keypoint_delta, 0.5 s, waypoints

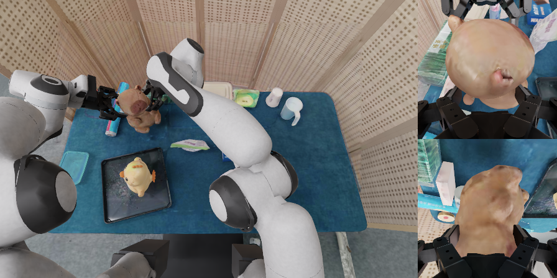R -258 694 437, -67 72 -17, 25 0 -97, 76. L -355 702 414, 67 72 17, 24 0 -97, 76. Camera 880, 1 93 36, 100 -1 0

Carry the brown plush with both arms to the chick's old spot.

R514446497499500504500499495 L527445501501500499502500499
